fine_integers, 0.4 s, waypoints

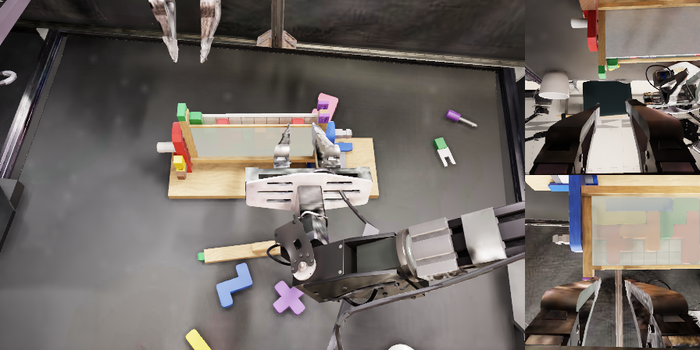R 150 -56 166, 94 13 -33, -13 99 1, 27. L 209 98 237, -77 -9 -64, 9 -100 3, 27. Camera -168 -42 699, 42 5 -90, 11 -99 -1
15039,-5575,16608,-1170,18995,968,2710,20936,9798,23714,27831,992,-13071,2722

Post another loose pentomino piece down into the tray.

12778,-5796,18928,-1128,19021,1153,2723,20937,9801,23698,27829,995,-13097,2758
